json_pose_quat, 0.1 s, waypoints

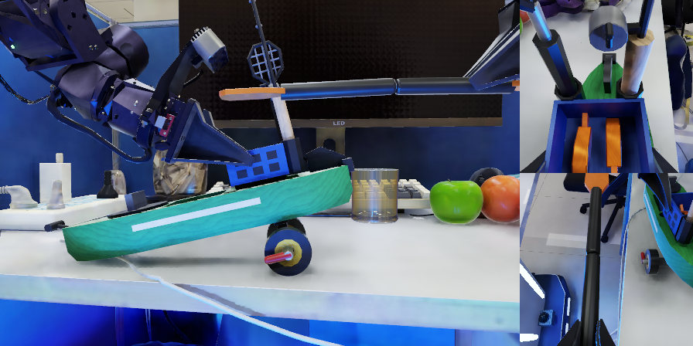R 246 -173 165, 2 81 -58, 100 -3 -1, 11. L 380 3 112, 3 -92 -39, -100 -2 -2, 60. Camera -33 -16 111, 100 0 -4, 0 -100 0
{"right": {"position": [0.246, -0.173, 0.165], "rotation": [0.321, -0.642, -0.616, -0.325], "gripper": 0.011}, "left": {"position": [0.380, 0.003, 0.112], "rotation": [0.381, 0.593, -0.586, 0.400], "gripper": 0.060}}

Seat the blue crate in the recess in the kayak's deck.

{"right": {"position": [0.246, -0.175, 0.163], "rotation": [0.315, -0.644, -0.619, -0.321], "gripper": 0.000}, "left": {"position": [0.380, 0.000, 0.130], "rotation": [0.383, 0.582, -0.589, 0.409], "gripper": 0.019}}
